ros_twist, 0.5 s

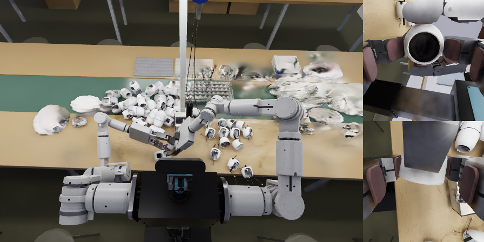R 390 47 167, 7 38 -92, 99 -11 3, 85. L 385 39 186, -26 -94 -20, -6 -19 98, 47. Camera -190 8 1415, 52 -1 -85, 2 -100 2

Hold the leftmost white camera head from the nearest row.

right_twist: {linear: {x: 0.001, y: -0.001, z: 0.000}, angular: {x: 0.00, y: 0.00, z: 0.00}}
right_gripper: {position: 0.091}
left_twist: {linear: {x: 0.002, y: 0.000, z: 0.000}, angular: {x: 0.00, y: 0.00, z: 0.00}}
left_gripper: {position: 0.031}
